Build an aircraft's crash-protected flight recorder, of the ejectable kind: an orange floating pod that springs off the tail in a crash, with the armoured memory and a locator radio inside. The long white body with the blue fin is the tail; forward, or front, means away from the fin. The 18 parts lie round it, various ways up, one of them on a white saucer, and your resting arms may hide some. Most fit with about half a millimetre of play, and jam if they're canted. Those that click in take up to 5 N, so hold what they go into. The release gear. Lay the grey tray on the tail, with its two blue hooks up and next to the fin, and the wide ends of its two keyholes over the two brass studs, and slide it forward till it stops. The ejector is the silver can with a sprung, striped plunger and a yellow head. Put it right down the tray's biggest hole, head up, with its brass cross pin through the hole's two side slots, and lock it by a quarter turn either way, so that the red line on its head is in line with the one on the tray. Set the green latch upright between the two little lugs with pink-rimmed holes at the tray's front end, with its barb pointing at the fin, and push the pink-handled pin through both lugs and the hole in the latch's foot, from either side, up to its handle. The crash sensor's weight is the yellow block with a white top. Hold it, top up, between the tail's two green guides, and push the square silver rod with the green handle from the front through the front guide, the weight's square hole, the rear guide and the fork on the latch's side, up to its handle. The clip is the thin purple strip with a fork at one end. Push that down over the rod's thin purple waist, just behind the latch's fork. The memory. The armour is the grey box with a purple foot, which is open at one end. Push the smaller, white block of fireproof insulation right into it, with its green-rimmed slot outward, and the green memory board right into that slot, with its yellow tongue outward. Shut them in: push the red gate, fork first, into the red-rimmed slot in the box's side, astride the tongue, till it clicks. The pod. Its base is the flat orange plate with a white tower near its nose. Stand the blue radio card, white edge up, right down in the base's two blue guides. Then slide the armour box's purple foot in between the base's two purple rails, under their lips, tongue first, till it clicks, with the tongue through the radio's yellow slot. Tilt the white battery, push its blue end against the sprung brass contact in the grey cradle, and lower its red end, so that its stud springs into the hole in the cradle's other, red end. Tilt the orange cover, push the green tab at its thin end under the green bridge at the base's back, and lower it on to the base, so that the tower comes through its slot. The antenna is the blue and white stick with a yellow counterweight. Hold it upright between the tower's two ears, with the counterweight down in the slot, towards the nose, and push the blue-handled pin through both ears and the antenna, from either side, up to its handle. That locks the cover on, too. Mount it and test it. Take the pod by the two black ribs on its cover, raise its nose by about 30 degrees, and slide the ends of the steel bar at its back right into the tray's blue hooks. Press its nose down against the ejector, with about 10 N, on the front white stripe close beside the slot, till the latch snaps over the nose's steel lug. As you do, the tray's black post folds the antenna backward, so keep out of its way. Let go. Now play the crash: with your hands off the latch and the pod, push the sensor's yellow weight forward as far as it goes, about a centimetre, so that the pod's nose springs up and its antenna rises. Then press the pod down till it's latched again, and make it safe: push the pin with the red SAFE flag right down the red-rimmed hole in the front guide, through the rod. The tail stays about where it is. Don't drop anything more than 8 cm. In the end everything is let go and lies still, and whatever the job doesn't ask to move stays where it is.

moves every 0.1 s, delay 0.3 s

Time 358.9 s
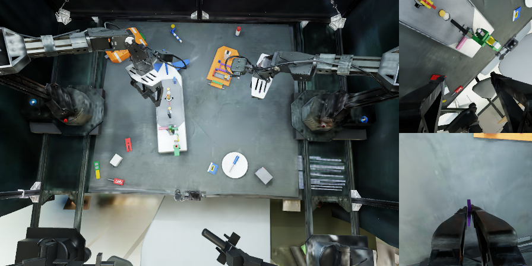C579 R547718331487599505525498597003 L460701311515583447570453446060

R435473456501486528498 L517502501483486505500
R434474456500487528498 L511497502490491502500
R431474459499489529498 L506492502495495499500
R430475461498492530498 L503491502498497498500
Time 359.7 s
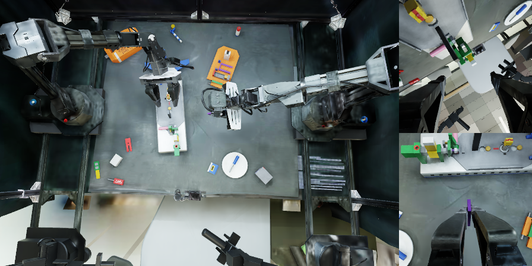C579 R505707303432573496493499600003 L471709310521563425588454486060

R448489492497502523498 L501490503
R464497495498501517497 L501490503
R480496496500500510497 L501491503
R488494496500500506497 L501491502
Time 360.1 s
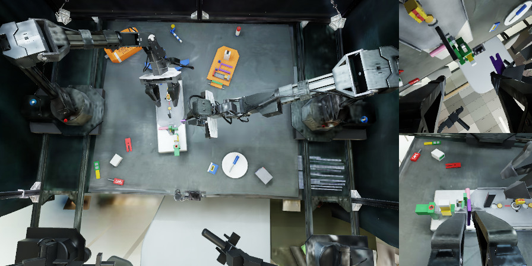C579 R483705297412548492491500600004 L471709310521563425588454486060

R492489496500499505497 L500493501
R493487496500499505497 L500493501
R493487496500499504497 L500493501
R494488497500500504497 L500493501
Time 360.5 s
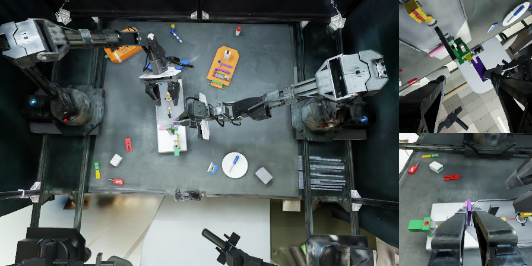C579 R477708296409540493492500600004 L471709311522562425588454487060

R494488497500500504497 L500494501
R494488496500499504498 L500494501
R494487496500499504498 L500495501
R494488496500499503498 L500496501
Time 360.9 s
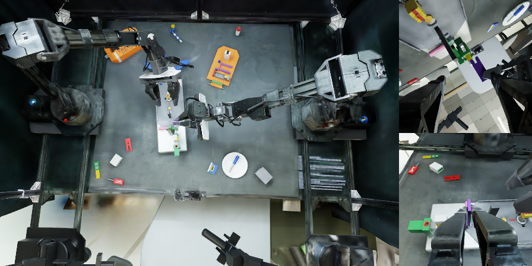C579 R477708296409540493492500600004 L471709311522562425588454487060

R494487496500499504498 L500496500
R494488496500499504498 L500496500
R494487496499499504498 L500496500
R494487496499499504498 L500496500
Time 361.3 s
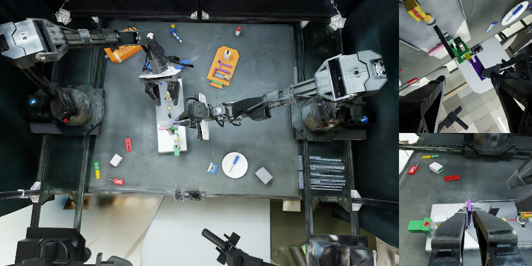C579 R477708296409540493492500600004 L471708311522562425588454487060

R494488497500500503498 L500496500
R494488498500500503498 L500496500
R494488498500500503498 L500497500
R494487496500499504498
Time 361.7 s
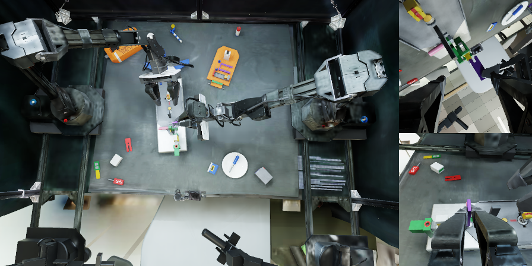C579 R477708296409540492492500600004 L471708311522562425588453487060

R494486496500499504498
R494486496500499504498
R494487497500499504498
R494487497500499504498
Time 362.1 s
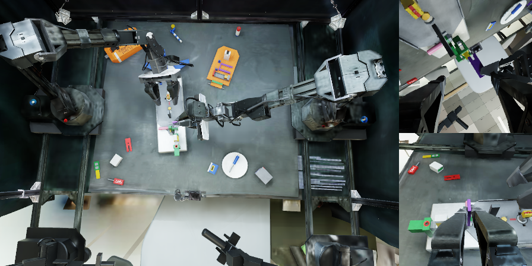C579 R477708296409540493492500600004 L471707311523562425587453487060

R494486497500499504498
R494486498500500504498
R494486498499500504498
R494487497500500504498
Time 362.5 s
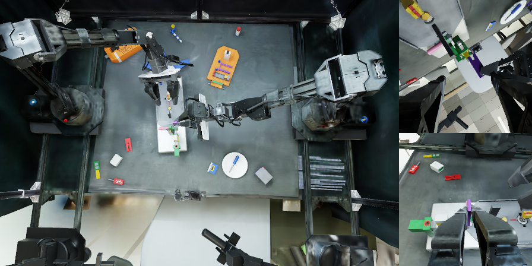C579 R477708296409540492491500600004 L471707311523562425587453487060

R494487497500500504498
R494487497500499504498
R494487497500499504498
R494487496500499504498
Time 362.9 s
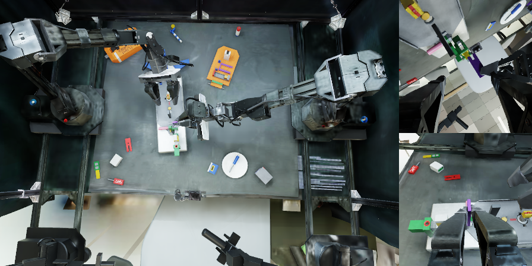C579 R477708296409540493492500600004 L471707311523562425587453487060

R494487497500500504498
R494487497500500504498
R494487497500499504498
R494487497500499504498
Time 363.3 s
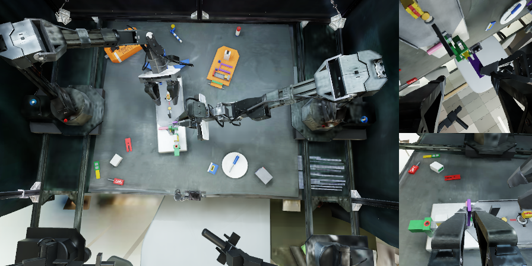C579 R477708296409540492492500600004 L471707311523562425587453487060

R494487496500499504498
R494487497500499504498
R494487498500500504498
R494487497500500504498
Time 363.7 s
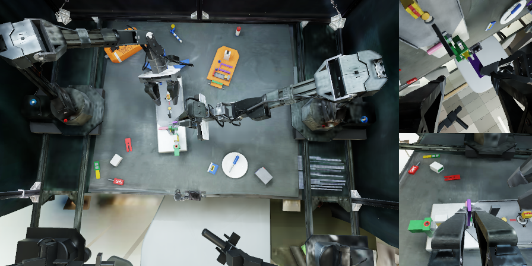C579 R477708296409540492492500600004 L471707311523562425587453487060

R494487498500500504498
R494488497500499504498
R494487497500499504498
R494487497500499504498
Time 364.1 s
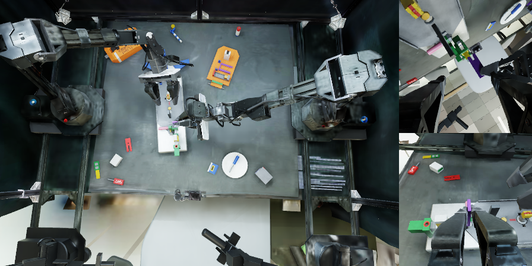C579 R477708296409540493492500600004 L471707311523562425587453487060

R495487497499500504498
R495487497500500504498
R494490497500500503498
R494491496500499504498
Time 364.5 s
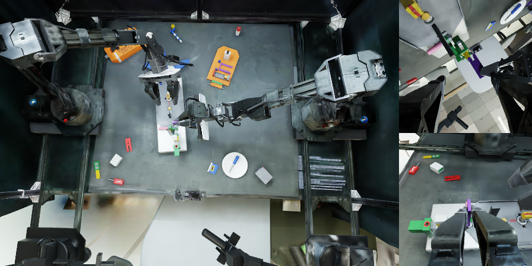C579 R477708296409540492492500600004 L471707311523562425587453487060

R492494495500499505498
R491497495500500505498
R492499495500500505498
R493498494500500505498
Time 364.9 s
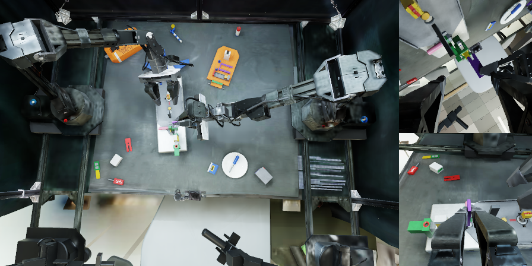C579 R477708296408539493492500600004 L471707311523562425587453487060

R493496495501499504498
R494497495501499504498
R495497496500499504498
R495496495500499504498
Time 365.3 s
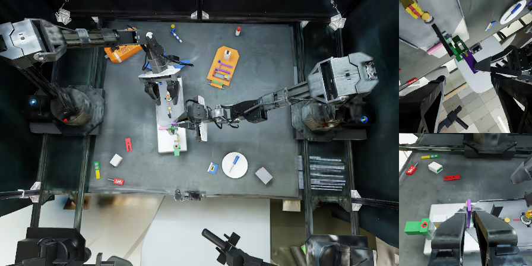C579 R476711296408538493493500600004 L471707311523562425587453487060

R496494495501499503498
R496494496
R496493496
R496492496500499503498
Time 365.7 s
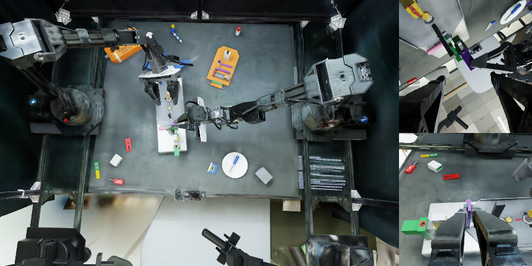C579 R475714296407537493493500600004 L471707311523562425587453487060

R496490496500499503498
R496490496500499503498
R496490496500499503498
R496491497500500503498
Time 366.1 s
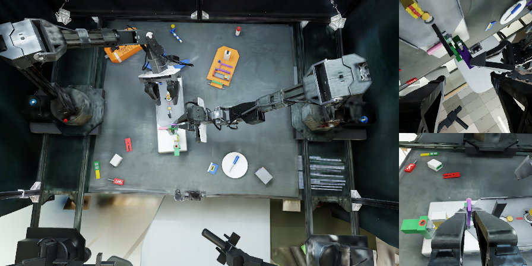C579 R475714295407537493493500600004 L471707311523562425587453487060

R496491497500500503498
R496490496500499503498
R496490496501499503498
R496490496500499503498
R496490496500499503498
R496490497500499503498
R496490497500499503498
R496490497500500503498
R496490498500500503498
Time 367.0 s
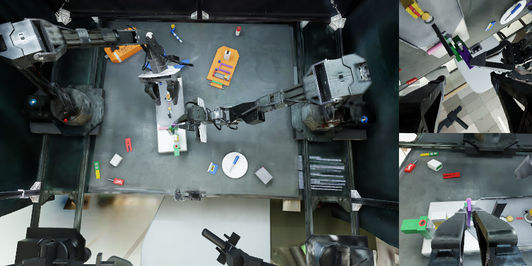C579 R475714295407537494493500600004 L471707311523562425587453487060

R496490497500499503498
R496490496501499503498
R496490497500499503498
R496490497500499503498
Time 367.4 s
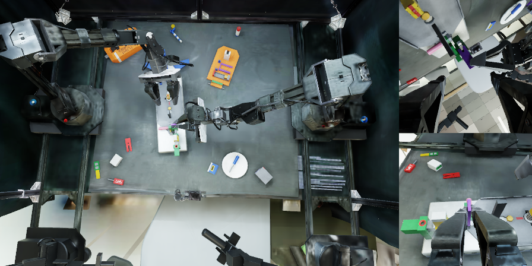C579 R475714295407537494493500600004 L471707311523562425587453487060

R496490497500499503498
R496490498500500503498
R496490498500500503498
R496490497500500503498
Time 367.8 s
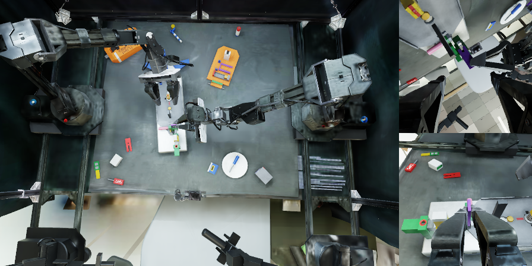C579 R475714295407537493492500600004 L471707311523562425587453487060

R496490497500499503498
R496491497500499503498
R496490497500499503498
R496490497500500503498
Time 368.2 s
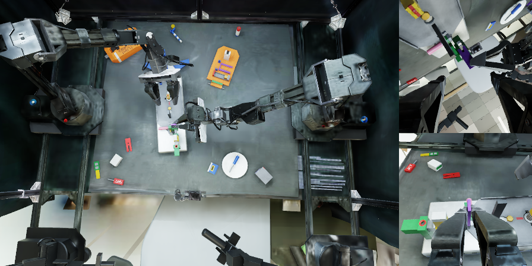C579 R475714295407537494493500600004 L471707311523562425587453487060

R496490498500500503498
R496490497500499503498
R496490496500499503498
R496490497500499503498
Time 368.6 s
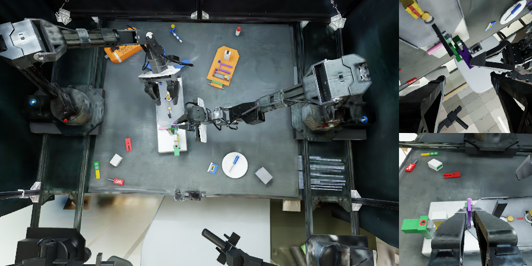C579 R475714295408537493493500600004 L471707311523562425587453487060

R496490497500500503498
R496490497500500503498
R496490497500499503498
R496490497501499503498
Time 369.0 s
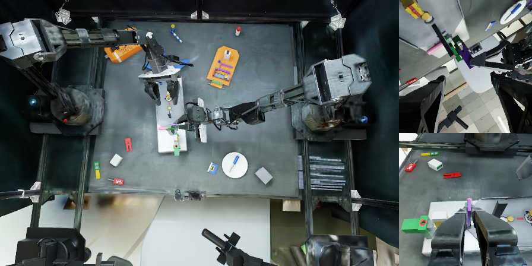C579 R475714295408537493493500600004 L471707311523562425587453487060

R496490497501499503498
R496490497500500503498
R496490497500499503498
R496491497500499503498
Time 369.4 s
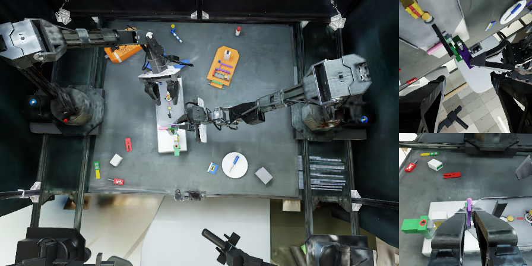C579 R475714295408537493493500600004 L471707311523562425587453487060

R496490497500499503498
R496490497500500503498
R496490497500500503498
R496490498500500503498
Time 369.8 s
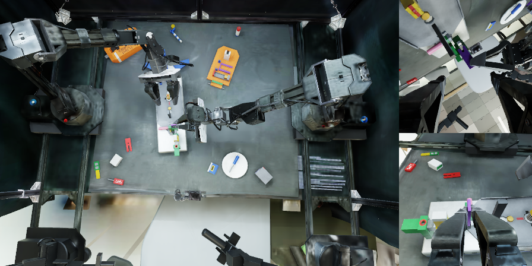C579 R475714295408537493493500600004 L471707311523562425587453487060

R496490497500499503498
R496490497501499503498
R496490497501499503498
R496489497500499504498
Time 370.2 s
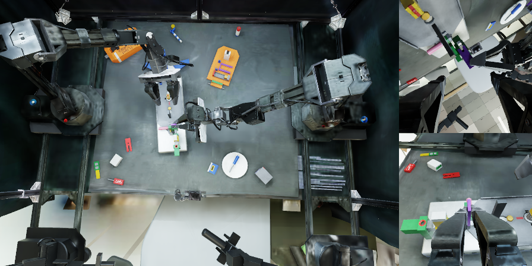C579 R475714295407537494493500600004 L471707311523562425587453487060

R496491497501499504498
R496494496501499503498
R497497497
R496497497
R497497497
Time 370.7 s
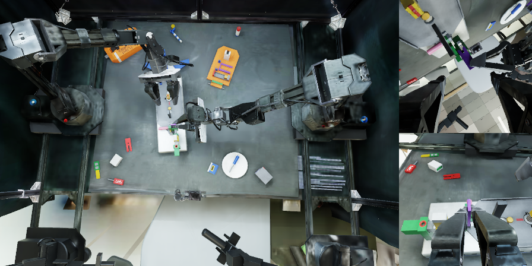C579 R475714295407537493493500600004 L471707311523562425587453487060

R497496497
R497497497
R498499497
R498500497
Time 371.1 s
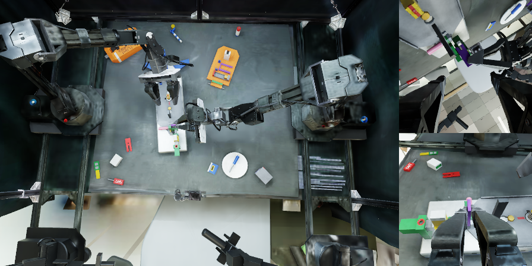C579 R475716295407537494493500600004 L471707311523562425587453487060

R499500496
R500501497
R500500500
hold
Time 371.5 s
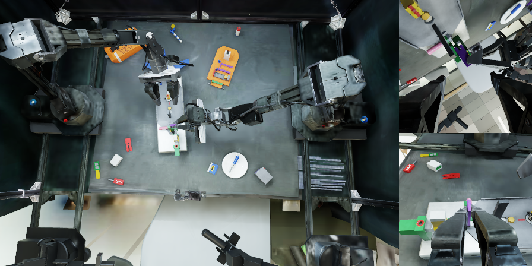C579 R474716295407535494493499600004 L471707311523562425587453487060

hold
hold
hold
hold
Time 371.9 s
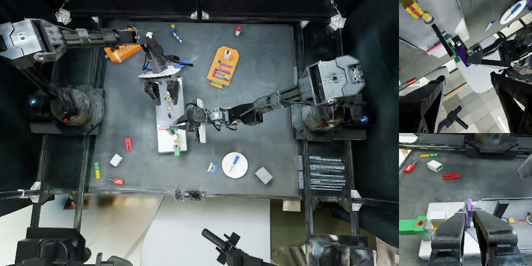C579 R474716295406535493492499600003 L471707311523562425587453487060

R501500500
hold
R502499499
hold
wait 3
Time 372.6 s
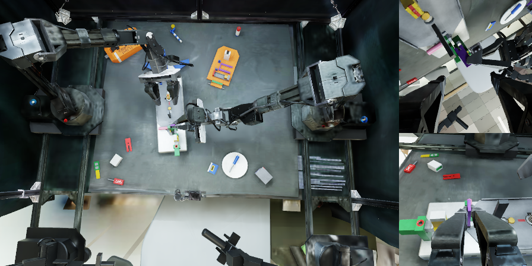C579 R474716295406534493492499600003 L471707311523562425587453487060

R500500500
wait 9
R499499500
R498499500
R498498500
R498498500
R497498500
R497498500
R496496500
R496497499
R496496499
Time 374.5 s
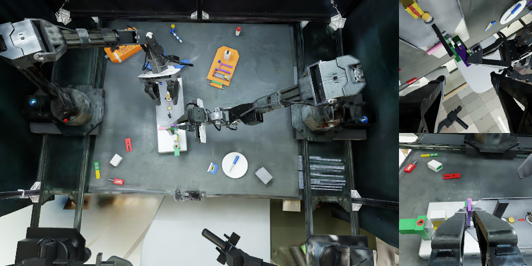C579 R474716295406535493492499600003 L471707311523562425587453487060

R496495499
R496494499
R500500500500500500498
R500500500
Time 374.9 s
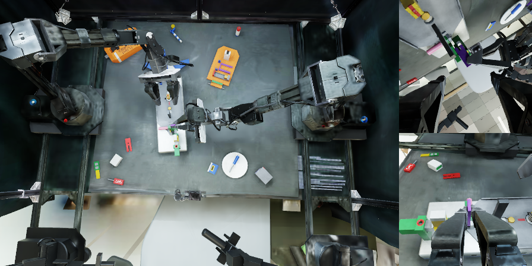C579 R474716295407535493492499600003 L471707311523562425587453487060

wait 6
R500496500
R500492500
R499493500
R499493500
R498493500
